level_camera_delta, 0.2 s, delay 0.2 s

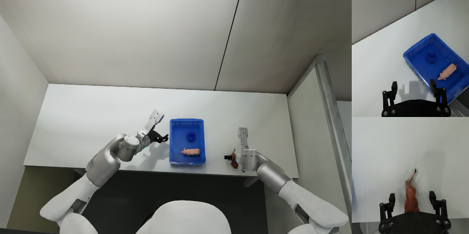R 313 1245 397, 1 94 34, 100 0 -3, 71. L -64 1087 466, 40 71 58, 82 0 -57, 70. Camera 1297, 1 89 45, 100 -1 0

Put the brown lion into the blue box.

R498508501500500500500 L465474485502494498501
